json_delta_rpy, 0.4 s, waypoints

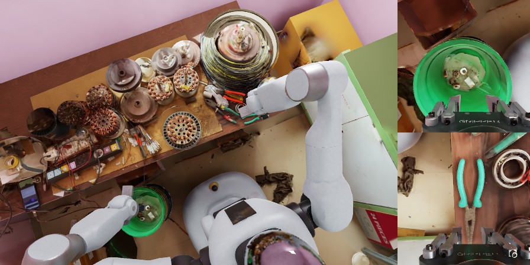R 368 -353 462, -4 -29 -96, 99 -11 0, 28. L 227 379 417, -7 5 -100, -45 -89 -1, 40. Camera 231 59 1735, 14 -7 -99, -44 -90 0

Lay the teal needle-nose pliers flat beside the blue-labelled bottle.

{"right": {"position": {"x": 2.6, "y": 17.3, "z": 62.1}, "rotation": {"roll": -0.2, "pitch": -0.2, "yaw": 0.3}, "grip": 0.29}, "left": {"position": {"x": 0.1, "y": -0.1, "z": 0.0}, "grip": 0.40}}
